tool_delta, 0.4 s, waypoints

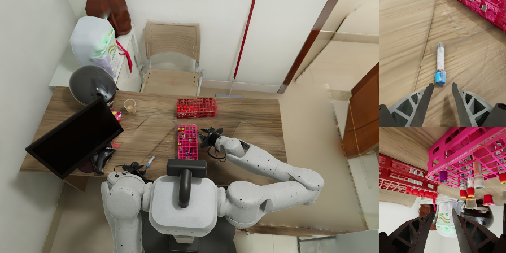R 70 1105 586, -55 51 66, -75 4 -66, 29. L -236 1233 430, 36 73 58, 85 1 -53, 31. Camera 1263, 1 87 49, 100 -1 0

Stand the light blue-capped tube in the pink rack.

R500500500500500500501 L502500525500500501499
